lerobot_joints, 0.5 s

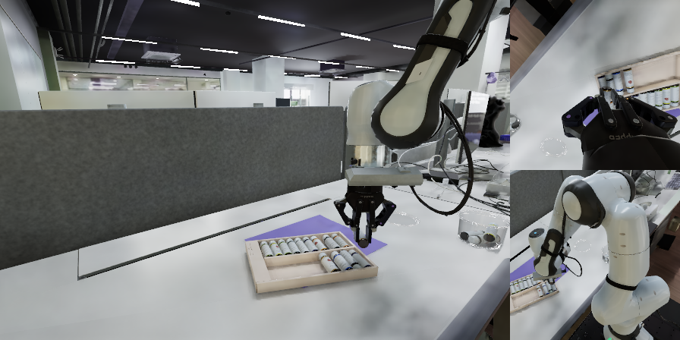R joints -33 24 26 -142 -24 157 58, 451 -11 88, -5 4 -100, 68 74 -1, 22. Camera 146 504 383, 80 -55 -23, -57 -82 -3
{"j1.pos": -32.9, "j2.pos": 24.2, "j3.pos": 26.2, "j4.pos": -141.7, "j5.pos": -23.6, "j6.pos": 157.2, "j7.pos": 58.5, "grip.pos": 25}

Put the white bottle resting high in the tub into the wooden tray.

{"j1.pos": -18.6, "j2.pos": 31.7, "j3.pos": 25.4, "j4.pos": -132.7, "j5.pos": -27.3, "j6.pos": 155.3, "j7.pos": 57.3, "grip.pos": 0}
